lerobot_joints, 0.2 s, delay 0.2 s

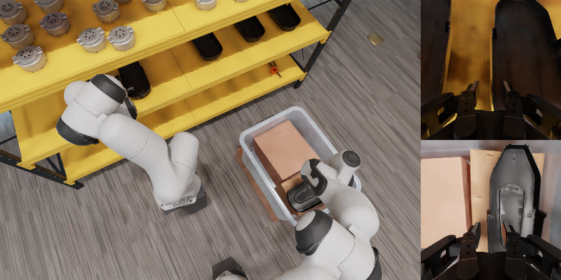R joints 13 46 10 -102 -15 149 -13, 608 10 -27, 5 2 -100, 3 -100 -2, 32. L joints 138 35 -28 -139 23 201 -42, -91 837 52, 14 59 -79, 99 -3 16, 32. Camera 4 -4 1167, 16 33 -93, 90 -44 0
{"right_j1.pos": 13.2, "right_j2.pos": 45.8, "right_j3.pos": 10.3, "right_j4.pos": -101.7, "right_j5.pos": -15.2, "right_j6.pos": 149.4, "right_j7.pos": -13.4, "right_grip.pos": 37, "left_j1.pos": 137.6, "left_j2.pos": 34.8, "left_j3.pos": -28.5, "left_j4.pos": -138.9, "left_j5.pos": 22.9, "left_j6.pos": 201.4, "left_j7.pos": -42.5, "left_grip.pos": 38}

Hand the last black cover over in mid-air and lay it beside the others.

{"right_j1.pos": 13.2, "right_j2.pos": 47.9, "right_j3.pos": 10.2, "right_j4.pos": -99.2, "right_j5.pos": -15.2, "right_j6.pos": 149.1, "right_j7.pos": -13.9, "right_grip.pos": 37, "left_j1.pos": 138.6, "left_j2.pos": 32.7, "left_j3.pos": -29.0, "left_j4.pos": -140.8, "left_j5.pos": 23.6, "left_j6.pos": 201.8, "left_j7.pos": -41.6, "left_grip.pos": 38}
